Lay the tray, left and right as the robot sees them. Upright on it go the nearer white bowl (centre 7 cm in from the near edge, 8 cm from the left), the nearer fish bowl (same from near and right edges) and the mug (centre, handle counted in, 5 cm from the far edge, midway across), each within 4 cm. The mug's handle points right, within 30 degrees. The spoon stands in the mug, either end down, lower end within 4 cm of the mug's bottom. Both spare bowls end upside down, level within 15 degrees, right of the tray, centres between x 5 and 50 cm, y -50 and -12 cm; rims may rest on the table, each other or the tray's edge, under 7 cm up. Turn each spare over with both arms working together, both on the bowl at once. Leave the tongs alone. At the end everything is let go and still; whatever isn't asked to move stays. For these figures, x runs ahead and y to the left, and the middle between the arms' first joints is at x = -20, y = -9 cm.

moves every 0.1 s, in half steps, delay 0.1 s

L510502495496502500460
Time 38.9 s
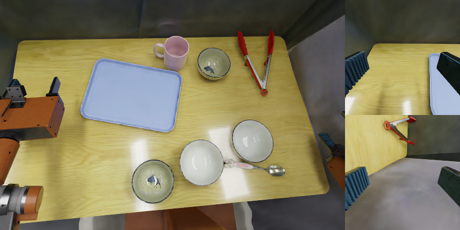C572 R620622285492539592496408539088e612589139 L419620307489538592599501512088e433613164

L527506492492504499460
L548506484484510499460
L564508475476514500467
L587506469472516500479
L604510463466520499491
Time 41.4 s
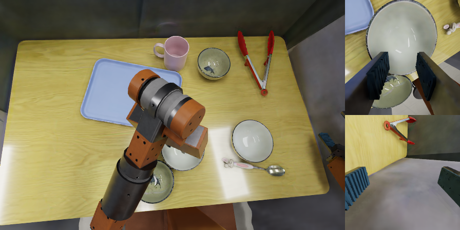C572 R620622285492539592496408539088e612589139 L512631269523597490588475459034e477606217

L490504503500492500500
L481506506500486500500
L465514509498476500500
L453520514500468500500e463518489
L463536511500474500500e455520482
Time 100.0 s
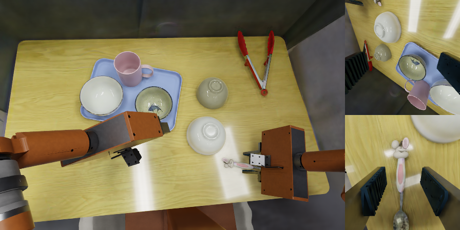C572 R565646259473596505513499599043e617617200 L494612272548584526418554479089e420610221

R502548496
R502530496
R502516496
R500506500500502500460
R500502500500500500460
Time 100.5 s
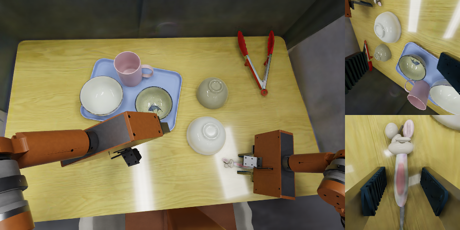C572 R564654259474596504514499599038e619616194 L494612272548584526418554479089e420610221

R500500498500500500468
R502500500500500500481
R500500500500500500484
R500500500500500500484
R500500500500500500484
R500488500
R500476500
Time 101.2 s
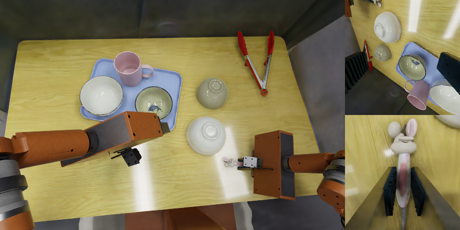C572 R565655258474596504514500599017e618616194 L494612272548584526418554479089e420610221

R498452502
R498432504
R483416515501500506490
R472406522503502510490
R455412536505504512490e407488552
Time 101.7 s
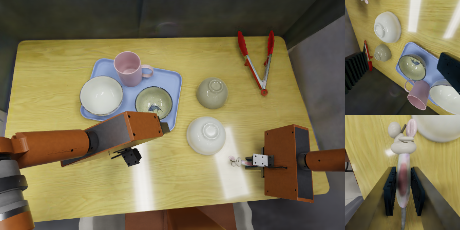C572 R564639259473596504514500599017e610616202 L494612272548584526418554479089e420610221

R438420547507504517490e401480552
R419428559506504523490
R412440569508504525490
R408444570508506527490
R408446570508506527490
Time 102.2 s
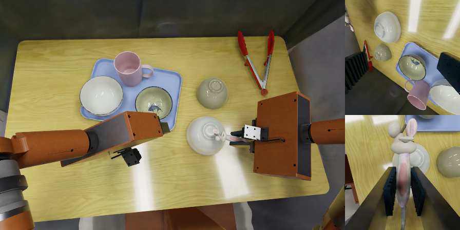C572 R545619274455589511518497598017e589612215 L494612272548584526418554479089e420610221

R408446570508506525490
R408446570508506525490
R408450570508506527490
R408452570508506527490e483484535
R408458570510506529490e497492530
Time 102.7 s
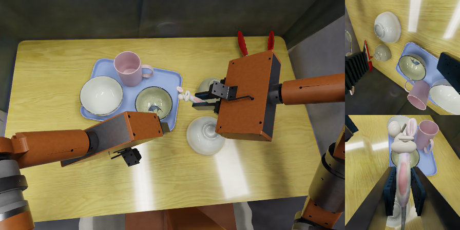C572 R518605293435573520525495597017e577605223 L494612272548584526418554479089e420610221

R408468572509506531490
R406478572509506535490
R404484572511506537490e507502509
R404492572511508537490e519506516
R405496574511508537490
